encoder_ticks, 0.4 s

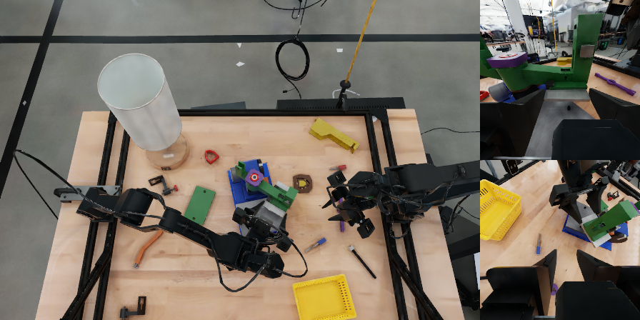R joints 6 47 31 -34 -4 -28, -31 -219 141, -12 62 -78, 83 49 26, 30. L joints -18 137 92 -6 -71 -48, -14 -69 93, 83 -49 -27, -52 -85 -3, 68. Camera -271 15 1049, 40 1 -92, 1 -100 -1
2114,2582,2398,1659,1999,1726,30,1840,3610,3090,1977,1239,1503,68

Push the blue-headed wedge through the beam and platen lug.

2147,2646,2331,1717,1956,1802,29,1839,3609,3090,1982,1242,1505,27
